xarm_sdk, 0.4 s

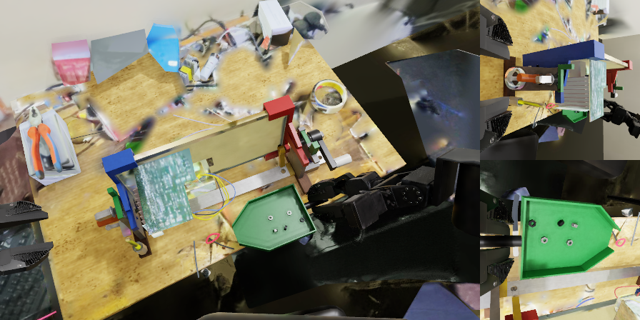R 347 -192 60, 23 55 -80, 92 15 37, 16. L 371 347 181, 15 -85 -50, -99 -17 0, 49. Camera 157 24 823, 40 -9 -91, -21 -98 0
right.set_servo_cartesian([346.8, -191.8, 59.7, 155.3, -28.0, 111.7])
right.set_gripper_position(165)
left.set_servo_cartesian([371.5, 346.9, 180.7, 179.8, -60.1, -80.0])
left.set_gripper_position(502)

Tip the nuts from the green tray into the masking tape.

right.set_servo_cartesian([351.4, -242.4, 67.2, 154.8, -27.5, 111.1])
right.set_gripper_position(0)
left.set_servo_cartesian([371.5, 346.7, 180.7, 179.7, -60.2, -80.1])
left.set_gripper_position(513)
